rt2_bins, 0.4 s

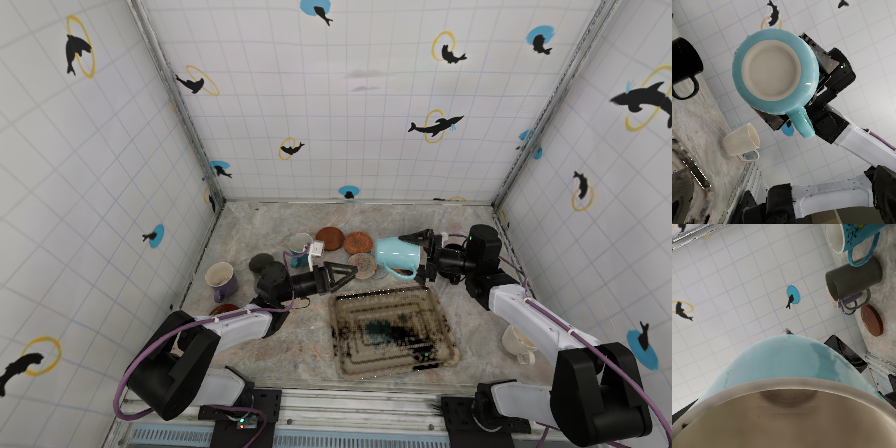R 307 -97 265, 27 96 -12, -39 0 -92, 81. L 251 30 251, 24 -97 9, -40 -2 92, 95. Camera -124 46 864, 66 3 -75, 4 -100 -1

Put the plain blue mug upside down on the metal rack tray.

0 128 128 128 128 128 127 148 128 128 128 128 128 128 1
